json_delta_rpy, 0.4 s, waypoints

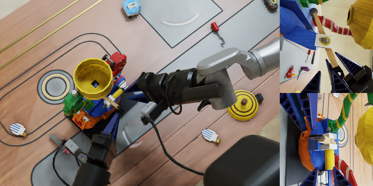R 454 -28 147, 53 59 -61, 71 8 69, 24. L 427 39 134, 57 -81 -9, 17 1 99, 17. Camera 142 183 1201, 26 -21 -94, -63 -78 0

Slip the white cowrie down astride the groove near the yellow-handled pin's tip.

{"right": {"position": {"x": 0.6, "y": -10.8, "z": 7.6}, "rotation": {"roll": 1.2, "pitch": 2.1, "yaw": -3.2}, "grip": 0.22}, "left": {"position": {"x": -2.9, "y": 5.7, "z": -3.4}, "rotation": {"roll": 3.0, "pitch": -1.8, "yaw": -2.5}, "grip": 0.16}}
